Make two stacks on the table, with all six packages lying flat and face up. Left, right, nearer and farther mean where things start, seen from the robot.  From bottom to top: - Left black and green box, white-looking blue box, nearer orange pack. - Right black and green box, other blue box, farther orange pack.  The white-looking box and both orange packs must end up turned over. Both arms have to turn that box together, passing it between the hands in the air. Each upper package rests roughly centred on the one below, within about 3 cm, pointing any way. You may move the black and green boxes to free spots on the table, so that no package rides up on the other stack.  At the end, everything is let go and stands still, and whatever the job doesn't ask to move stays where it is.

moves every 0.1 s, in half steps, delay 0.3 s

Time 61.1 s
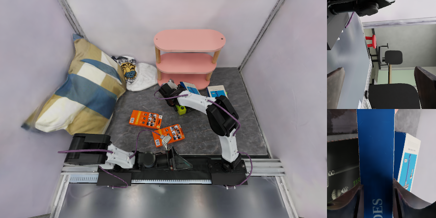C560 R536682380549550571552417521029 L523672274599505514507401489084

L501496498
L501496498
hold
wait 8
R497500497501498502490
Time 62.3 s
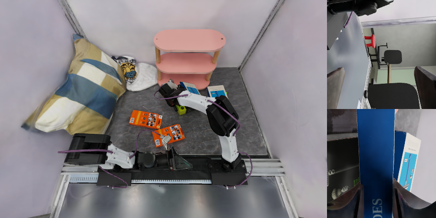C560 R536682379549550571552417522029 L523671274599504514506401489084

R496498493
R494494486503496505490
R492492477504494507490
R491494473504492507490
R489494472506492508490
R486500482507494506533
R487502488505498504533
R478506490506498502530
R482492497516504496500
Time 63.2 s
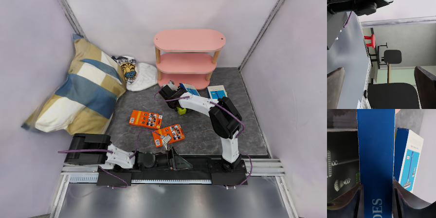C560 R535682376546551573554419523029 L523671274599504514506401489084

R484492500521508493500
R481496501521510491500
R479494502524510490500 L499502502502500501500
R473486507525510491500 L499502504503500503500
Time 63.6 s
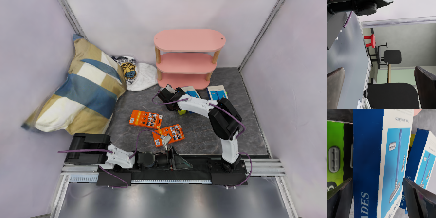C560 R530687372538559571557424532061 L523671274599504514506401489084

R469470506527512493500 L493508519515498514460
R464466502527512493500 L486516534526498526460
R475440499527514493500 L475526561545500546460
R492412500527516491500 L468540585559500562460
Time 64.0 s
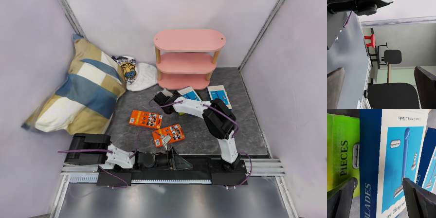C560 R526691370539560570556424533061 L523671274599505513506401489079

R534370505531522492524 L460562599567508581460
R567340514535528493524 L449586600569516596474
R606322515538534492518 L436610603562528611500
R630296518545538494500 L423616603555538615500
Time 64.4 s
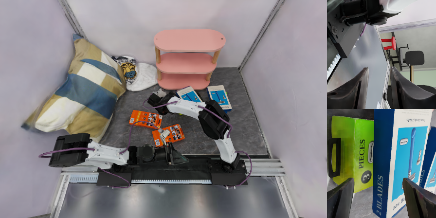C560 R519687367539561569559426532063 L520669283597514518519406471014

R654284522553542496500 L412614606543552614500
R666288522555544495500 L403614608531562612500
R672320517557546491500 L394610612513574601500
R672348517555546488500 L390598611498582591500
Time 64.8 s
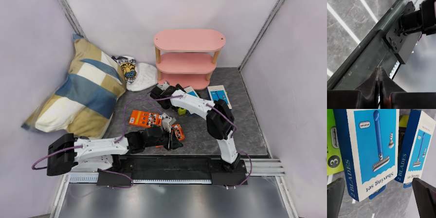C560 R528673366547561564563426524084 L516676302585547522551435443000

R654384514550542485500 L393584599483582570500
R636412511545538481500 L398570584472580555500
R593432509539526480500 L412548546469568537500
R557442512535518479500 L430528520469556522500
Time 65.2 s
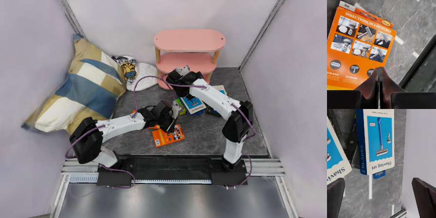C560 R550654367556556561570429500084 L507690326559580510557467424000

R534444514535512481500 L449508488476538512500
R529440514535510481500 L463496475479524507500
R529440514533510480500 L473492472484514504500
R530440512533510480500 L479490478484506504500
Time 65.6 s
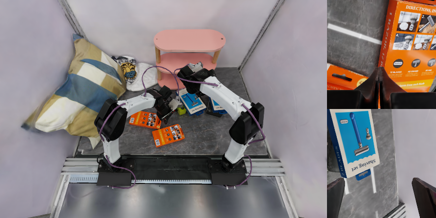C560 R561652367563553557569428491084 L498700340543590488540470413000

R530442511531510479500 L484490483487502503500
R528448506526508480500 L485490486487500503500
R526456505520508481500 L487492488489500503500
R520468503513506483500 L486496490491500504500
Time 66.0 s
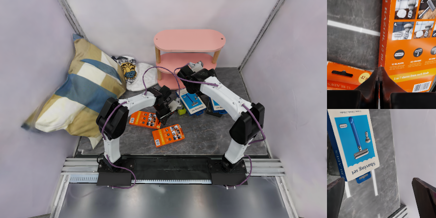C560 R561650368563551559569429487084 L495700339540590482533468411000

R517478505509506484500 L490500491493500502500
R512484503506504487500 L496502493
R508490502503502490500 L499502496
R504496501500502494500
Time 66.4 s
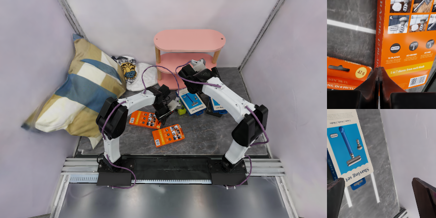C560 R563646368566544561566428480084 L494698338540589479533464413000

hold
hold
R498504501
R498504501
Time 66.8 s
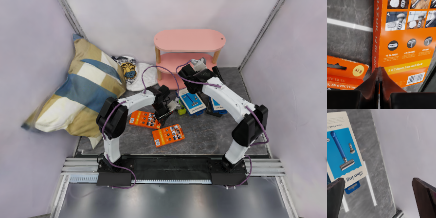C560 R565644369569539562563426476084 L494698337539589477533463413000

R498504501
R497504503
R497504503
R498504501
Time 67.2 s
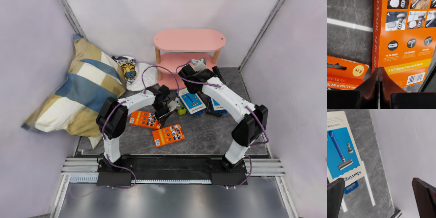C560 R565644368569538561562425477084 L494698337539589477533463413000

hold
hold
hold
R490508491498494499460 L499508502
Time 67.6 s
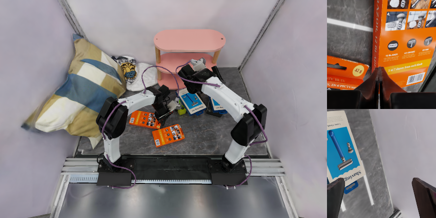C560 R565644369569539561562425477084 L494698337539589477533463413000

R483516481496488499460 L499516502
R463538454487470494460 L499530504
R445554429480454488460 L498546501
R424564400477436487460 L495552496
R410566392474426489474 L495548495
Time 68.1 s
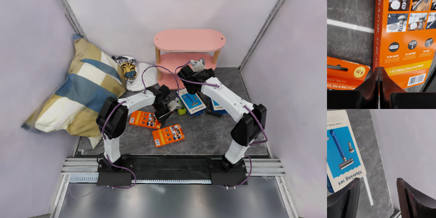C560 R564646368569539561561423480044 L494699337540589478533464413000

R403576388470422489500 L502530484
R401586387466420486500 L511516474
R401594385465420484500 L519508455
R404598382463420483500 L524500442
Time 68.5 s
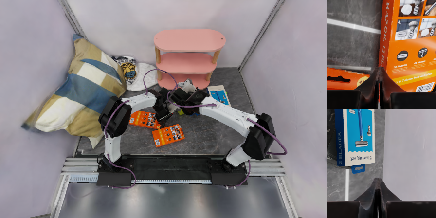C560 R553656352551542575555417509000 L494705337539589477533463413000

R405598380461422483500 L527492441
R407598380461422483500 L527482447
R407600379459422482500 L517472478507496498500
R408606377460422480500 L506468500507494496500
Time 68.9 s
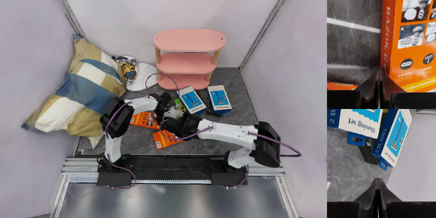C560 R537670334523551583534416543000 L495709332538589475533462414000

R408612375458422478500 L495456519505496497500
R408616375459420476500 L489444530503498497500
R421604389463428477500 L492424535490504493500
R431590404466438480500 L495410540477508487500
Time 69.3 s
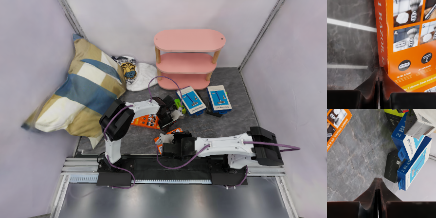C560 R522682316496564577505423564000 L498709327538589475533461414000

R452564433475456487500 L499428525459516482500
R469546454482468491500 L496462501444522484500
R483526472487480496500 L491492475444522491500
R491518481490486499500 L489498464454518493500
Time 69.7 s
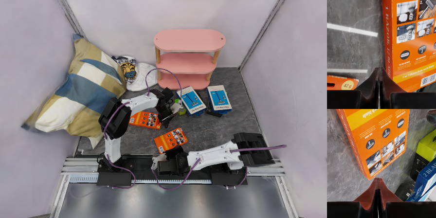C560 R510695301481576562475435572000 L499699335543586473531458415000

R497516487492490498500 L491486464471512494500
R501514488492492498500 L497474474483508493500
R503514488495492496500 L498474485491504495500
R503514488495494496500 L498478491493502496500
